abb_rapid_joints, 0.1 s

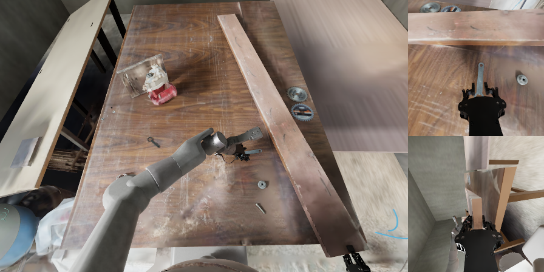R joints -75 29 27 -84 117 28 57, 111 -495 73, 98 6 -20, -20 -2 -98, 28. L joints -60 0 81 -52 -43 34 -23, 506 -173 46, 21 -61 -76, -94 -33 0, 29. Camera 148 0 854, 48 3 -88, 1 -100 -2
T_ROB_R: MoveAbsJ [-75.2,29.4,26.8,-83.8,116.5,28.3,56.8], vmax, fine, tool0;
T_ROB_R: g_MoveTo 28.0;
T_ROB_L: MoveAbsJ [-59.9,0.0,80.7,-51.6,-42.8,34.3,-23.4], vmax, fine, tool0;
T_ROB_L: g_MoveTo 28.9;

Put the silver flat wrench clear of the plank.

T_ROB_R: g_MoveTo 0.0;
T_ROB_L: MoveAbsJ [-60.0,0.3,80.6,-51.8,-42.9,34.6,-23.4], vmax, fine, tool0;
T_ROB_L: g_MoveTo 0.0;
